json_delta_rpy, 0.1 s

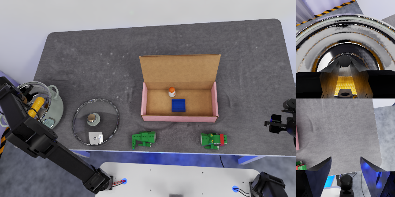R 215 -374 173, 41 -7 -91, -18 -98 0, 58. L 329 719 110, 19 46 -87, 91 -41 -2, 20. Camera -13 2 944, 40 14 -91, 4 -99 -13

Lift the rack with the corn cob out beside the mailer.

{"left": {"grip": 0.00}}
